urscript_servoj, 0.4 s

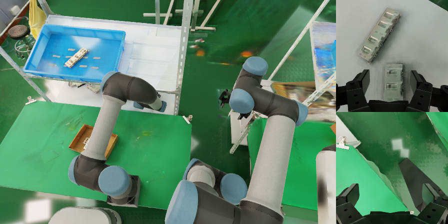R joints -203 -118 117 -88 -91 18, 319 -245 557, -2 -1 -100, -66 -75 3, 85. L joints -194 -21 86 -186 -100 37, 769 153 57, 44 -29 -85, -76 -63 -18, 56. Camera -158 37 1311, 51 1 -86, 6 -100 3
servoj([-3.5411, -2.0537, 2.0389, -1.5434, -1.5891, 0.3205]) # right
rq_move(0) # right
servoj([-3.3848, -0.3589, 1.5021, -3.2387, -1.7483, 0.6389]) # left
rq_move(88) # left

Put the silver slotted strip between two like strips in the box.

servoj([-3.3869, -0.3342, 1.4856, -3.2445, -1.7454, 0.6395]) # left
